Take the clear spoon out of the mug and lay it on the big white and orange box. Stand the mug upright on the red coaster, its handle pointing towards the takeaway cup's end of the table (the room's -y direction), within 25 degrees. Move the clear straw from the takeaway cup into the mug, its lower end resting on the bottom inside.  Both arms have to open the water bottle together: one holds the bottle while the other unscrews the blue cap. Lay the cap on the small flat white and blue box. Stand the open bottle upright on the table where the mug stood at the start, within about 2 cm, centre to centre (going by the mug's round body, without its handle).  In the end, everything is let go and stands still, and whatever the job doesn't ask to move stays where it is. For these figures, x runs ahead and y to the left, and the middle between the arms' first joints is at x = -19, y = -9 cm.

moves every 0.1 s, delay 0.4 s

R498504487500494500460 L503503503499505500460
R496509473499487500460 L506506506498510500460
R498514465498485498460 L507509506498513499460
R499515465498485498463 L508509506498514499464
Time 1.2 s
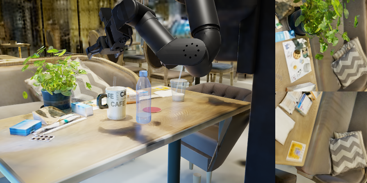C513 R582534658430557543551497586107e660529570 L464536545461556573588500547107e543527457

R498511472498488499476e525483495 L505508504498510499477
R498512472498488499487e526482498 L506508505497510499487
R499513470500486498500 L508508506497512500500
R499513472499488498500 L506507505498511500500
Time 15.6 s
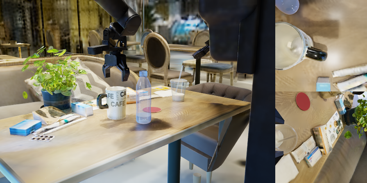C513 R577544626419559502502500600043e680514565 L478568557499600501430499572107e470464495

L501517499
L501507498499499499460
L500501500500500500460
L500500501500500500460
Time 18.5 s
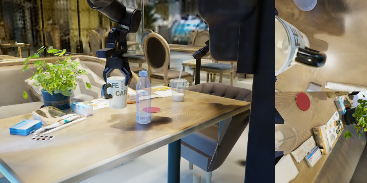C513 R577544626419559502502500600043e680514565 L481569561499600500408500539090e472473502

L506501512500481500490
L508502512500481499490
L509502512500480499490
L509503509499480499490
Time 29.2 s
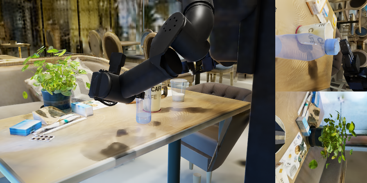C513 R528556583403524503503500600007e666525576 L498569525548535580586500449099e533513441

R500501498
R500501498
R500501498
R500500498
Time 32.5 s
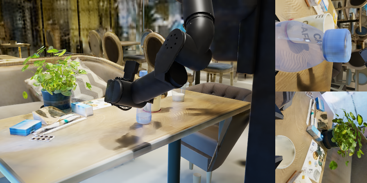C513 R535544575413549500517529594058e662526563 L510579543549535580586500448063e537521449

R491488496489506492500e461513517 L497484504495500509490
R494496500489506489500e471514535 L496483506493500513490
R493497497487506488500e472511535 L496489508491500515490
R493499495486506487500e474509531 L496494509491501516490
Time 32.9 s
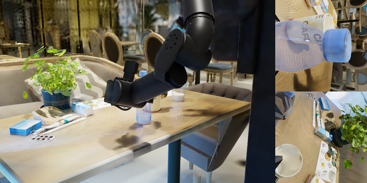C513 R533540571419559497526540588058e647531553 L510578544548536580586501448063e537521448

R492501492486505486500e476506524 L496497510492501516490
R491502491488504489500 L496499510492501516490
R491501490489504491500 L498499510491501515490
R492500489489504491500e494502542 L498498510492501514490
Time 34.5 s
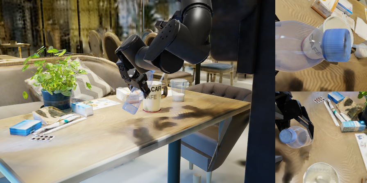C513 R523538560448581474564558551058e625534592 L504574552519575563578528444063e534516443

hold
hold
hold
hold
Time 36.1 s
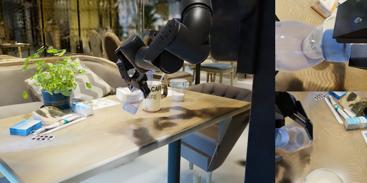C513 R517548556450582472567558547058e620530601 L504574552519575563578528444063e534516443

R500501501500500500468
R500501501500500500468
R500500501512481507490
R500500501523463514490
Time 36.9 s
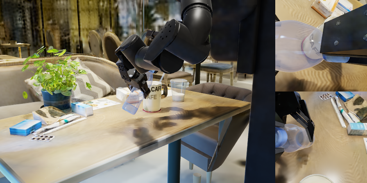C513 R516549555450582471552555565033e616526607 L504575552519575563578528444063e534516443

R500498502528456515490
R500498502528456515490
R500498502528456515490
R501498501528456516490 L503498501
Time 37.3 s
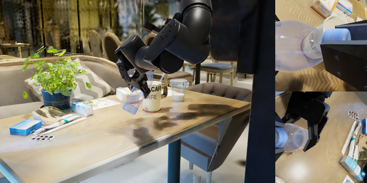C513 R516549555450581471486526596033e604512622 L504575552519575563578528444063e534516443

R506493503516474509490 L504498502
R511488506505493502490 L504498502
R509486507
R508485507
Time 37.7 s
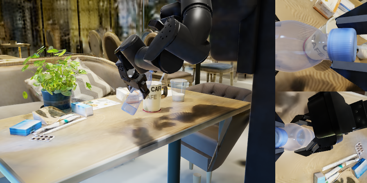C513 R516549556451582471429481568033e594497630 L503575551518576563578528444063e534516443

R505490504
R501496501
hold
hold
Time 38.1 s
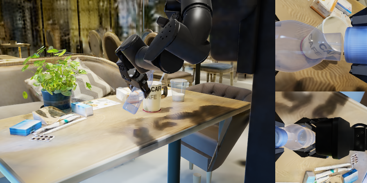C513 R520544558451582471421472555033e593488634 L505574552519575563578528444063e534516443

hold
R501501515500504500490 L494497502503497497490
R500502530499508499490 L489494504506495494490
R500502528499508499490 L489495504505495495490
R500503527499508499490 L488495504505495495490
R500504531498510499490 L487493506507494493490
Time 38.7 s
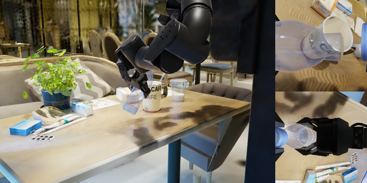C513 R520543559450582472422472556033e594487635 L504574552519574564579527444063e534516443

R500504537498512499490 L484493505507494492490
R500502524499508499490 L490495503505496495490
R500502524499507499490 L489496504505496496490
R500503531498509499490 L488495506506495493490
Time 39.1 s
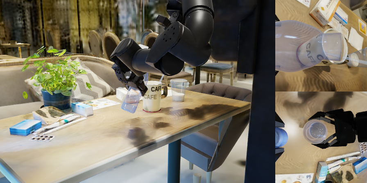C513 R520544573448582478430473566033e602486639 L500572554521566572586523454063e535518445

R500505538498512498490 L484496506507494492490
R500503524499508499490 L489496504505496495490
R499502524499507499490 L488500504504496495490
R500503531498509499490 L485502506506495493490
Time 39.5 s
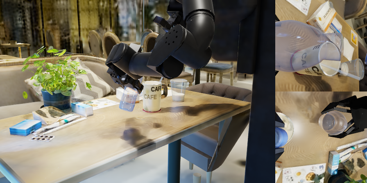C513 R520545585446582483439475575033e609486642 L495570555522558578590518461063e536520447

R500504538499512499490e518506501 L481503507507494493490
R501504524499508499490e511507499 L487501505505496496490
R499506522498507499490 L487503505505496496490
R498508530498509499490 L484506507506495494490
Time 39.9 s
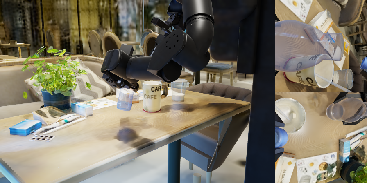C513 R520545595446583487447477581033e614485643 L491570557522551583594513467063e536522450

R498510537499511499490 L482509507506495492490
R499507522499507499490 L490505505504497495490
R497511519499507499490 L494505504502498498490
R493517524498509499490 L494506504502498498490
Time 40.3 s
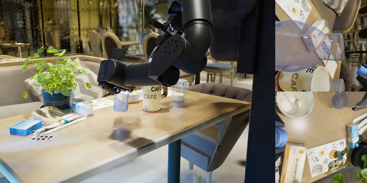C513 R520548608445583494459480589033e619486643 L484572559519541589597506476063e535526456

R493522529498510499490 L493508504503498497490
R496515518499506499490 L496505503
R496517516499505499490e497512495 L499504502
R492522520499507499490e494515493 L500504502
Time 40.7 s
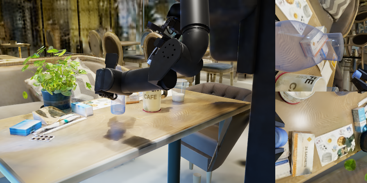C513 R519551617446584498468481593033e621487643 L481574561518537591598502480063e534528460

R492527524498510498490 L501506502
R494517515498506499490 L501505502
R494517517499506499490 L501502501
R492522522499508499490
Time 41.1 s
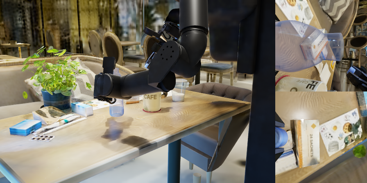C513 R516559628447584504478482596033e620491641 L479577561518535592598500481063e533529462

R492526525498509499490
R496518516498506499490
R496519516499506499490
R492522521499508499490
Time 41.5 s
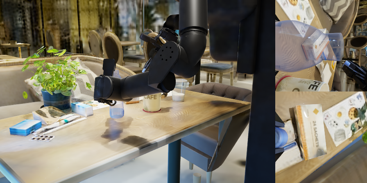C513 R512567636448585508489484598033e617495639 L479578561518534592598500481063e533529463

R492527525498509498490
R495517515499506499490
R496516511499505499490e491510491
R494518511499505499490
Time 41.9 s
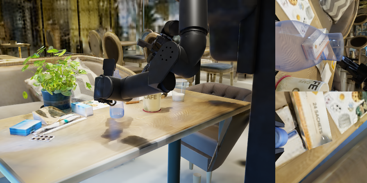C513 R509575645450586512499485599033e613497637 L479578561518534592598500481063e533529463

R496520511498505499490
R498512507
R499511503
R498513500
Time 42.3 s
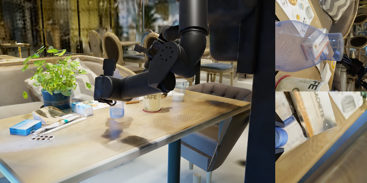C513 R507581651452586515506486599033e608500634 L479578561518534592598500481063e533529463

R499514499
R500511500
R500509500
R500508499
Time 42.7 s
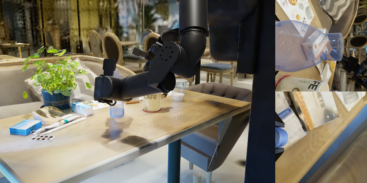C513 R505585654452586516509487599033e605502632 L479578561518534592598500481063e533529463

R500509498
R500509498
R500508499
R501506499
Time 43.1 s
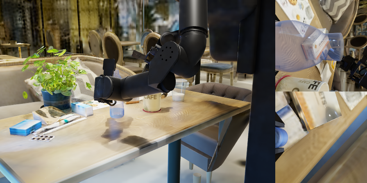C513 R505589654452586516509487599033e603503631 L479578561518534592598500481063e533529463

R501504498
R501503498
R501502499
R501502499
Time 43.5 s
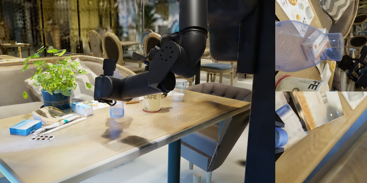C513 R504591654452586516509487599033e601503630 L479578561518534592598500481063e533529463

R501502499
R501502499
hold
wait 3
R500500500500500500521 L500500500500500500534
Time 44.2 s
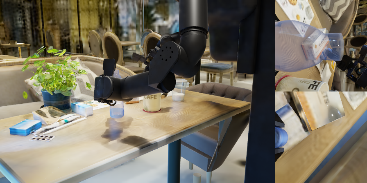C513 R504592654453587515509487599033e601504629 L479578561518534592598500481063e533529463

R500500500500500500521 L500500500500500500534
R500500500500500500518 L500500500500500500529
R500500500500500500506 L500500500500500500511
hold
hold
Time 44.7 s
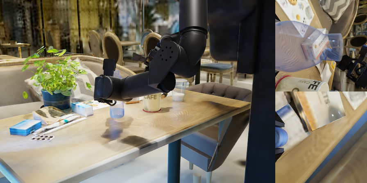C513 R504592654453587515509487599041e601504629 L479578562518534592598500481075e533529463

hold
hold
R504486498 L498495491
R509471497 L497491482
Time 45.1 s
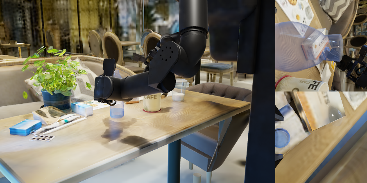C513 R504592654453587515509487599052e602503630 L479578562518534592598500481096e533529463

R506470499 L496493481
R504471500 L496493482
R505473498 L496491481
R504474501 L496492481
R503478501 L497495485
R501487501 L498498491
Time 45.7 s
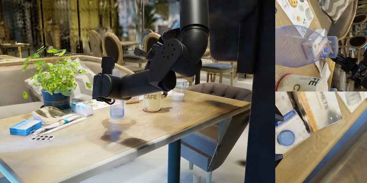C513 R508583652453587515509488599052e607501633 L478575556518534592598500480096e534527459

R499494501e502503499 L498497492
R499497501e501504498 L498495491
R499498498 L497496490
R499498499 L498497492
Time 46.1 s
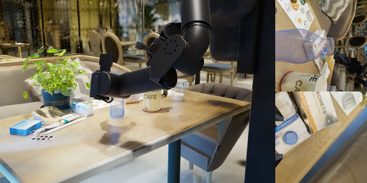C513 R510576652453587515509488599052e611499636 L477572550518534592598500481096e534526456

L498498493
L499498493
L499497493
L498497494
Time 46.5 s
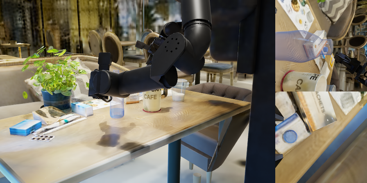C513 R510575652453587515509487599052e611500635 L477571548518534592598500481096e535525454

L498498495
L499499497
hold
hold
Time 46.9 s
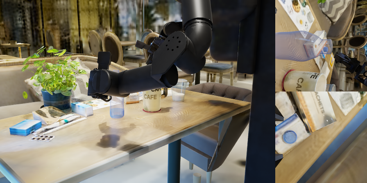C513 R510575652453587515509488599052e611500635 L476570545518534592598500481096e535524453

hold
hold
hold
hold
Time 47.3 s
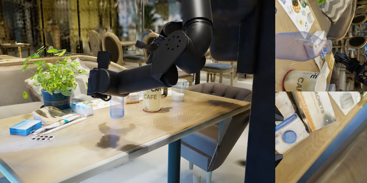C513 R510575652453587515509488599052e611500635 L476569545518534592598500481096e535523452

hold
hold
hold
hold
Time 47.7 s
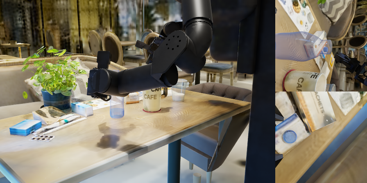C513 R510575652453587515509487599052e611500635 L476569544518534592598500481096e535523452

hold
hold
hold
hold
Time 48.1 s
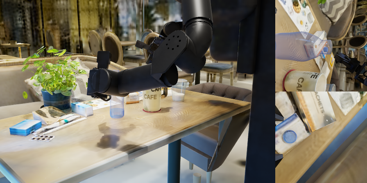C513 R510575652453587515509487599052e611500635 L476569544518534592598500481096e535523452

hold
hold
hold
hold
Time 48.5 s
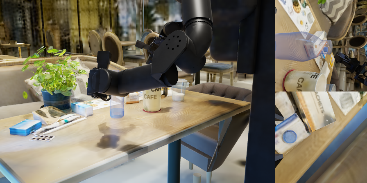C513 R510575652453587515509487599052e611500635 L476569544518534592598500481096e535523452

done
